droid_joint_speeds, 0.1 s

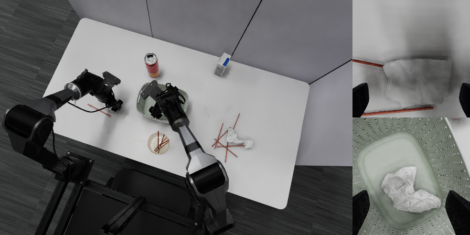R joints 43 122 -99 -1 52 -27, 367 38 108, 23 24 -94, 92 -37 13, 82. L joints -5 105 -58 0 47 15, 308 276 42, -3 0 -100, -28 -96 1, 99. Camera 147 -100 945, 20 7 -98, 32 -95 0

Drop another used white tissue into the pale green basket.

[-0.14, -0.15, -0.10, 0.06, 0.37, 0.14, 0.18, -0.01, 0.11, 0.06, 0.00, -0.18, -0.01, 0.00]
